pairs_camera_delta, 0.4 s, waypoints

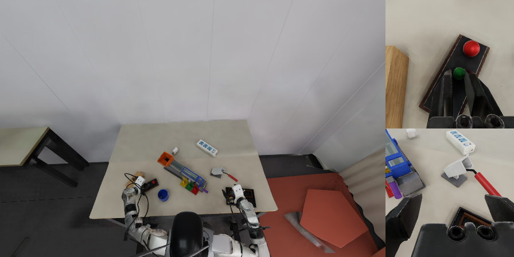R 222 366 942, -34 -30 89, 92 -32 24, 81. L -313 392 1071, 43 1 90, 83 40 -39, 14. Camera 1093, -3 -65 -76

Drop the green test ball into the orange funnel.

R: position x=+0 y=+0 z=+0 grip=-1 | L: position x=+10 y=-37 z=-25 rotation rx=+2.7 ry=+0.0 rz=-1.5 grip=-7
